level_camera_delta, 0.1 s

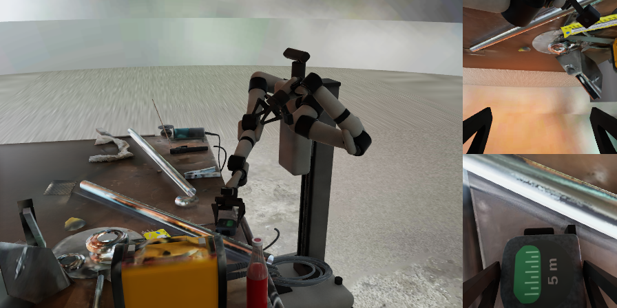R -16 785 1409, -10 67 -74, -99 0 14, 76. L 101 436 1581, -74 63 -25, 33 1 -95, 89. Camera 816, 0 34 94, 100 0 0

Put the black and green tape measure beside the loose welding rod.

R500501501500500500514
